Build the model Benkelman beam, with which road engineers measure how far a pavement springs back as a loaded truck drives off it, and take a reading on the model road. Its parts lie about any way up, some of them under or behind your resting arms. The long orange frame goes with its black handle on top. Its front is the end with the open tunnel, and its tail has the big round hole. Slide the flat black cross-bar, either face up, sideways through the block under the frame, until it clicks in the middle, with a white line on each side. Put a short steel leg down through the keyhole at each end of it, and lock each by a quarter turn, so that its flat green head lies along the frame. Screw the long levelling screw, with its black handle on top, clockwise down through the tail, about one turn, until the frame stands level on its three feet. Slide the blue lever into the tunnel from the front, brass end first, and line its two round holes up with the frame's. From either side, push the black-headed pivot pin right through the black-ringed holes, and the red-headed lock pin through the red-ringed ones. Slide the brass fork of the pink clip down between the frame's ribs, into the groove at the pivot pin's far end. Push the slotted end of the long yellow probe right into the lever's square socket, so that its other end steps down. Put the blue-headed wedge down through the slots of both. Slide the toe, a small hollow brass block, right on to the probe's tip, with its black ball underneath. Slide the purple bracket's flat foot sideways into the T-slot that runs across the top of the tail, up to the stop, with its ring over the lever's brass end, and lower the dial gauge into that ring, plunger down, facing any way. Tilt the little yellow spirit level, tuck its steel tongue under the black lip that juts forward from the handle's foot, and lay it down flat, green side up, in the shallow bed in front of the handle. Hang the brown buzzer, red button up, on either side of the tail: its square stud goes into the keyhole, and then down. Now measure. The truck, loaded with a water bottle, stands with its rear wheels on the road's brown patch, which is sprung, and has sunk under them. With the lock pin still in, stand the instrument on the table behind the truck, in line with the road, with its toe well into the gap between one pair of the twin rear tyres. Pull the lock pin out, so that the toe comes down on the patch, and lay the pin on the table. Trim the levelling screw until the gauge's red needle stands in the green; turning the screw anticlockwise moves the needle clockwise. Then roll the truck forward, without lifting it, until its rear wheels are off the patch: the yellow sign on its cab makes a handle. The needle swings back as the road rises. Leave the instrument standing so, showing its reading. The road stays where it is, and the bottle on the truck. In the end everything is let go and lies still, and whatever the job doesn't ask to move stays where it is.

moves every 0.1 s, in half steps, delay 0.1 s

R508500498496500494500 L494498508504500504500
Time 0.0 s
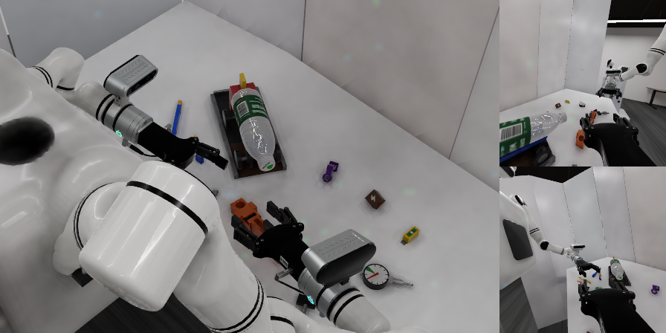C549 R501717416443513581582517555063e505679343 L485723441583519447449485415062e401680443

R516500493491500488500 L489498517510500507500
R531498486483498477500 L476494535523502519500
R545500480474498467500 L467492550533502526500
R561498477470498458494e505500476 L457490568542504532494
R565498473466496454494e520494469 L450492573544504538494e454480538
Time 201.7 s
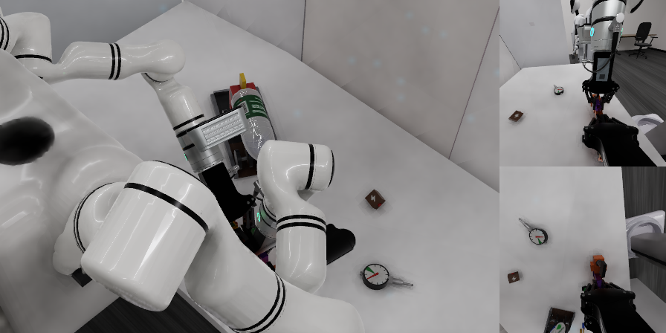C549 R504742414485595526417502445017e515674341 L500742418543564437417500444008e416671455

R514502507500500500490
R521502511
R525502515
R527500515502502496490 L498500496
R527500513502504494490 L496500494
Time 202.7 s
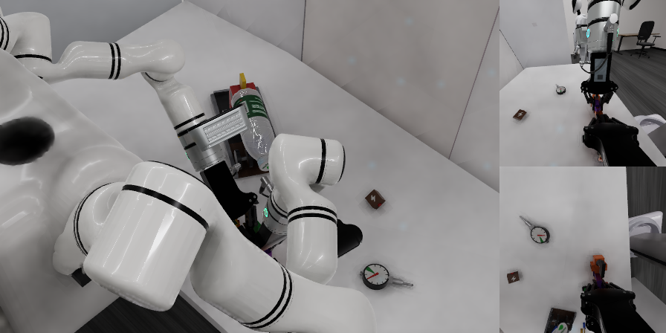C549 R505742415482595525417499444017e518672343 L501742420545564438418501442008e416671455

R522500509502504494490 L494500492
R522500509504504494490 L494500492
R522500509504502494490 L494500492
R522500509504502494490 L494500492
R522500509502504494490 L494500492
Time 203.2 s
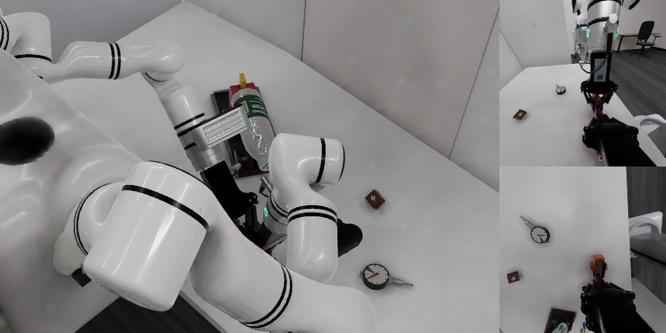C549 R505742415482595525417500444017e518672343 L501742420545564438418501442008e416671455

R522500509502504496490 L494500492
R522500509502502494490 L494500494
R522500509504502494490 L494500492
R522500509504502494490 L494500492
R522500509504502494490 L494500492
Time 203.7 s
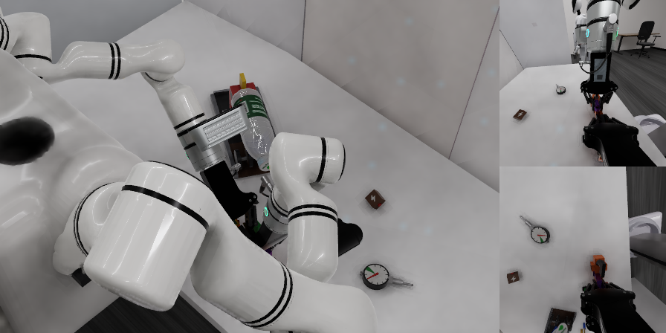C549 R505742415482595525417499444017e518672343 L501742420545564438418501442008e416671455

R522500509504504494490 L494500492
R522500509504504494490 L494500492
R522500509502504494490 L494500492
R522500509502502496490 L496500494
R522500507502502496490 L496500494
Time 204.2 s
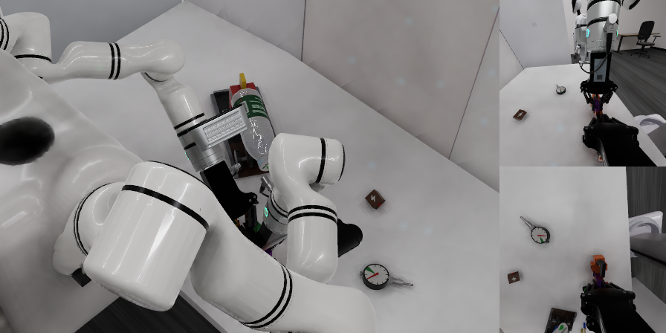C549 R506742415482595525417499444017e518672343 L501742420545564438418501442008e416671455

R522500507504504494490 L496500494
R522500507504504494490 L494500494
R522500507502502494490 L494500494
R520500507502502494490 L496500494
R518500507 L498500496
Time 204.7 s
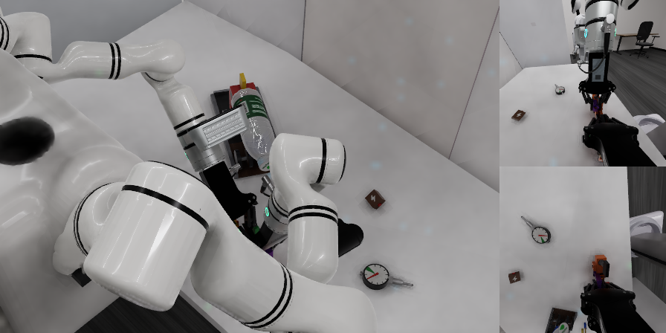C549 R506742416483595526417500444017e518672343 L500742419544564437418501443008e416671455

R518500505
R518500505
R518500507
R518500507504502498490
R520500509
R521500511504502498490
R514500507
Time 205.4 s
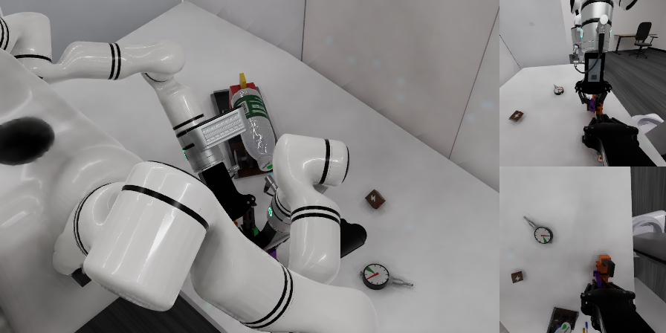C549 R508742416483595526417501444017e518672343 L499742418543564436417500444008e416671455

R511498509504500500490 L509500512
R508496508 L509500510
R508496506 L504500508
R506498506 L504500506
R506498504 L502500504
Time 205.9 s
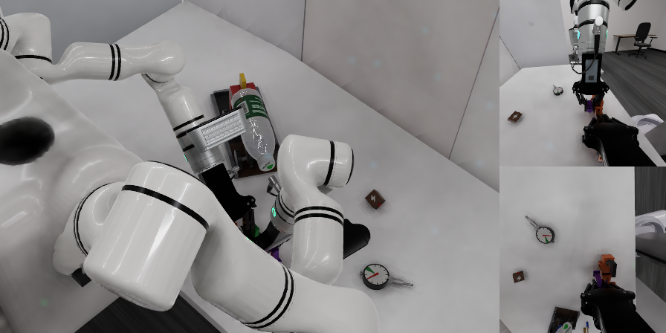C549 R508742417483595527417501444017e518672343 L499742418543564436417500444008e416671455

R506498504
R504498502
hold
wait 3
R500500498
R498502496
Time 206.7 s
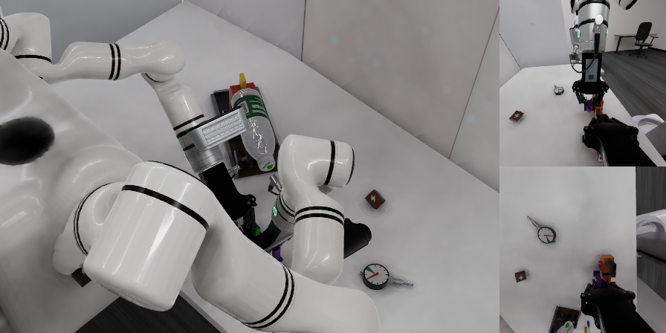C549 R509742417483595528417502444017e519672343 L500742418544564437418501443008e416671455

R496502494
R492502494
R490504495500500502490
R490504495
R488502497
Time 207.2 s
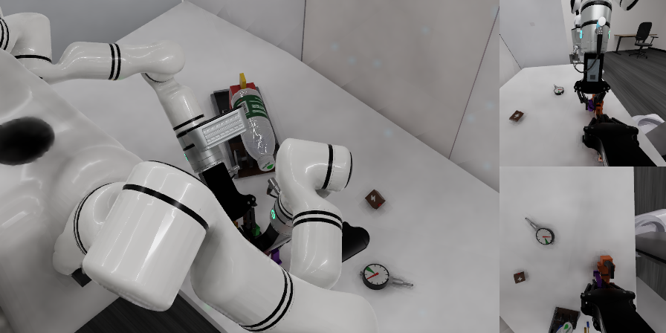C549 R508743416483594528417502445017e518672341 L500742418544564437418501443008e416671455

R488502499
R490504499
R492500498
R492496496
R494496494
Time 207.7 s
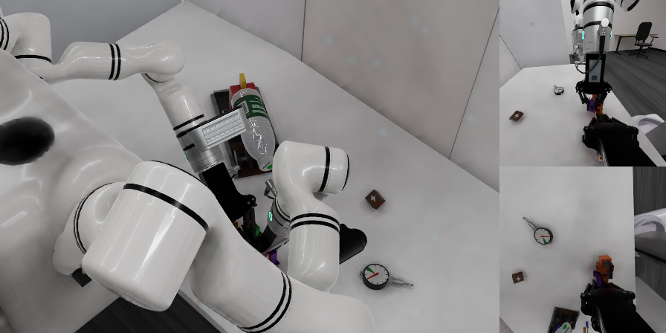C549 R507743416483594529417502445017e517673341 L500742418544564437418501443008e416671455

R497496490
R497498490
R500498492
R498502494
R494504496
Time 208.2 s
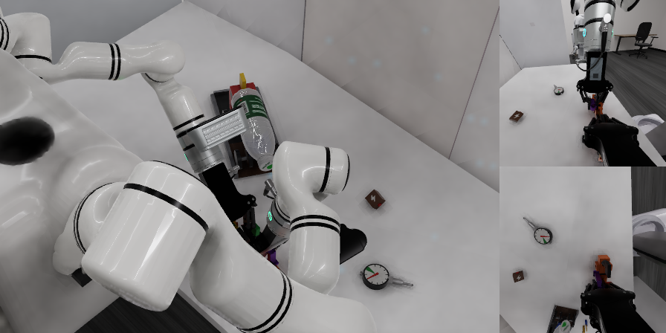C549 R507742415483594529417502444017e517673340 L500742418544564437418501443008e416671455

R488506493
R479506487
R477504483
R479502485
R485502489
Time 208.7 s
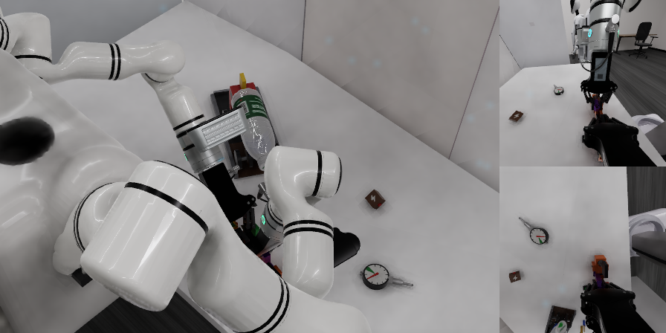C549 R505742414483594529417502445017e516673339 L500742418544564437417501444008e416671455

R487504491
R492504494
R494502494e506496500
R494502494e506496502
R494502494
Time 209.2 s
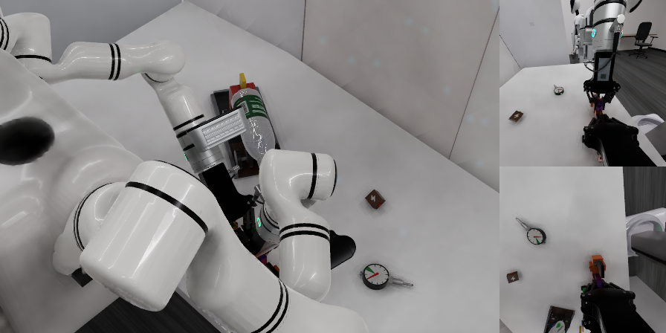C549 R503742413483594529417502445017e516674338 L500742418544564437417501444008e416671455

R496502496
R496502496
R496502496
R496502496
R498502496
R498502496
R498502496
R498502496
R498502496
R498502496
R498502496
R498502496
R498502496498500500514
R498502496
R500500498498500500505
R502494508502500500495
